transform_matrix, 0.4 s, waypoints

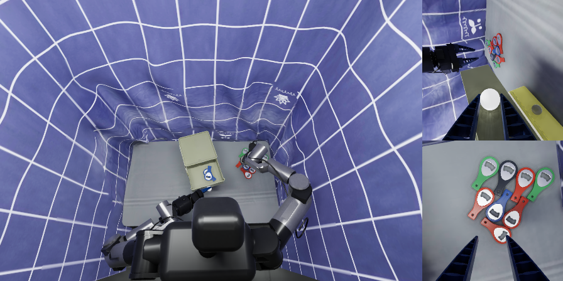R 470 -269 132, 24 -5 -97, -16 -99 1, 41. L 301 -8 176, 52 -76 -38, -10 39 -92, 27. Camera 15 3 1351, 46 -3 -89, -2 -100 2
right matrix: 0.959 -0.157 0.235 0.470 -0.150 -0.987 -0.050 -0.269 0.240 0.013 -0.971 0.132; gripper: 0.041
left matrix: -0.847 -0.104 0.522 0.301 -0.518 0.387 -0.763 -0.008 -0.122 -0.916 -0.381 0.176; gripper: 0.027

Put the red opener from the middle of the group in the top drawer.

right matrix: 0.773 -0.597 0.214 0.494 -0.572 -0.802 -0.169 -0.342 0.273 0.008 -0.962 0.059
left matrix: -0.847 -0.103 0.522 0.301 -0.517 0.387 -0.763 -0.008 -0.123 -0.916 -0.381 0.176; gripper: 0.000
